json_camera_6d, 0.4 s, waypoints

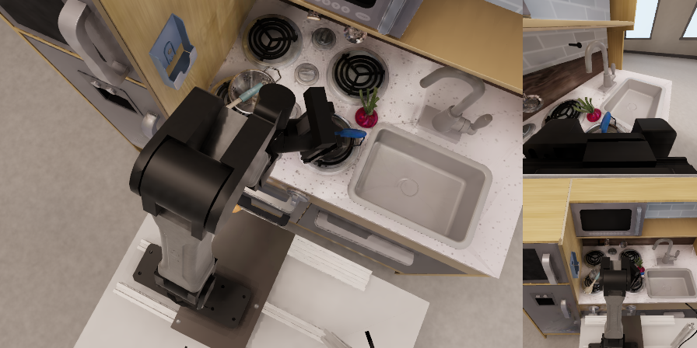R 148 -69 781, 93 -11 35, 18 97 -18, 30. Camera 813, 0 -23 -97
{"arm": {"position": [0.148, -0.069, 0.781], "rotation": [0.323, -0.228, -0.919, 0.179, 0.968, -0.177], "gripper": 0.030}}

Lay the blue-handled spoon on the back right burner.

{"arm": {"position": [0.158, -0.080, 0.769], "rotation": [0.230, -0.191, -0.954, 0.012, 0.981, -0.194], "gripper": 0.030}}
